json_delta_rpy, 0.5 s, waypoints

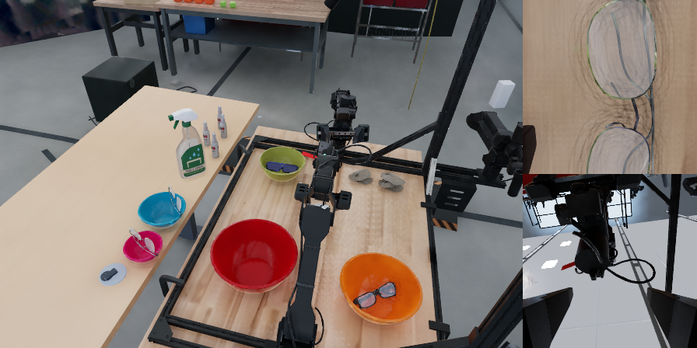R -11 -222 241, -1 99 13, -99 -2 13, 80. L 15 -69 56, 0 -24 -97, -100 1 -1, 79. Camera -33 887 981, 21 -74 -64, -96 -27 0

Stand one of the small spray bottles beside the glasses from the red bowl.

{"left": {"position": {"x": -8.6, "y": 9.6, "z": 8.4}, "rotation": {"roll": -0.7, "pitch": -1.9, "yaw": 3.4}, "grip": 1.00}}
